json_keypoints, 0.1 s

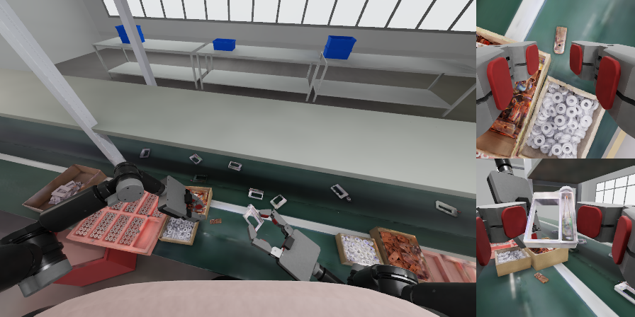R 349 -68 236, 60 78 16, 79 -61 -2, 32. L 428 177 116, 10 -39 -91, -97 -23 -1, 44. Base. Camera 80 2 881, 68 -1 -73, 0 -100 1
{"right": {"points": [276.9, -161.8, 216.9, 328.4, -52.1, 237.1, 370.1, -84.0, 235.8]}, "left": {"points": [415.0, 223.7, 226.1, 396.6, 169.3, 116.0, 458.5, 184.0, 116.8]}, "base": [0.0, 0.0, 0.000]}

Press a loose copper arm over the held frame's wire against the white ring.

{"right": {"points": [276.9, -161.8, 217.1, 331.9, -54.8, 237.0, 366.6, -81.3, 235.9]}, "left": {"points": [415.1, 223.4, 226.2, 396.9, 169.0, 116.2, 458.3, 183.6, 116.9]}, "base": [-3.0, -8.7, -0.020]}
